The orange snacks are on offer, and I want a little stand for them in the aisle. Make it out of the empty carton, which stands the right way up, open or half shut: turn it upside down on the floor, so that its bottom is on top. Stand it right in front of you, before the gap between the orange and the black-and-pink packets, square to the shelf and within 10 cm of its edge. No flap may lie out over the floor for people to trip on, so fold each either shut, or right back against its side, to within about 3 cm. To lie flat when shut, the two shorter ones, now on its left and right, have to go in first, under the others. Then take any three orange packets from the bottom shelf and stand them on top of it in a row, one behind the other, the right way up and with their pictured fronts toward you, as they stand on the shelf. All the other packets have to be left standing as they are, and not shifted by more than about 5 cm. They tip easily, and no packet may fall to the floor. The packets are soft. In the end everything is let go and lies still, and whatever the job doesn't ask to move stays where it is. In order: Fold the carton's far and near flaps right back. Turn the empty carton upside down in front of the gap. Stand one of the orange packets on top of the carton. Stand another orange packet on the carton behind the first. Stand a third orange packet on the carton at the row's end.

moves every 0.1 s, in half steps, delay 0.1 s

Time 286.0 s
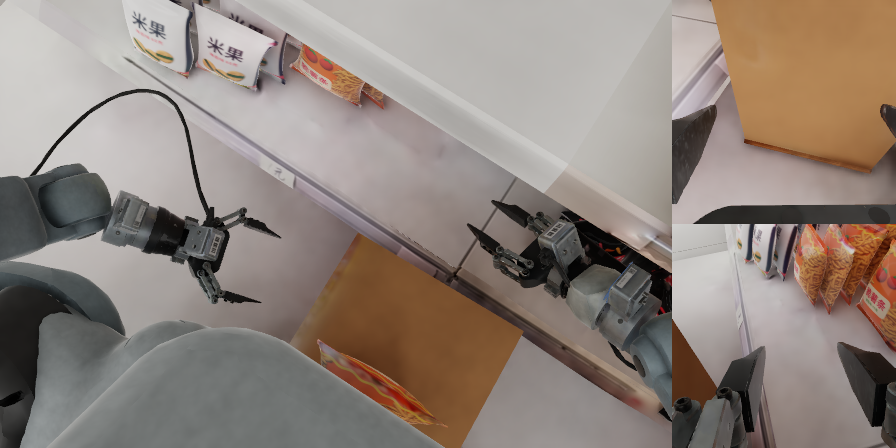C577 R554725307436543563572505569049e618645183 L482745287589540477475498403101e367646269

R445544633499504496500e475562626
R441536626499504496500e469552618
R435526612499504496500e463542610
R439522601499504496500e459534597
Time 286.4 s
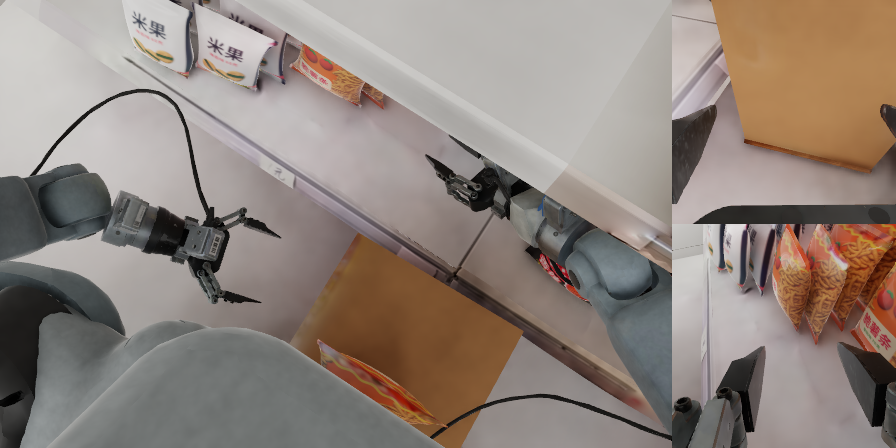C577 R541732334438545565573504568049e613658209 L482745287589540477475498403101e367646269

R440516587e460526586
R449512572499502496500e461520572
R460510558e468514556
R467504541e475508539
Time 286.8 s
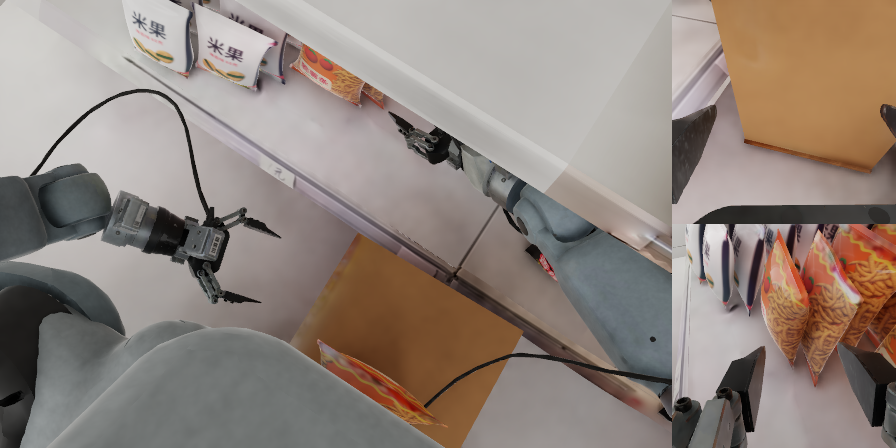C577 R529735349440546565574503567049e605663225 L482745287589540477475498403101e367646269

R485502526e485504523
R498502510e496500508
R504502502
hold
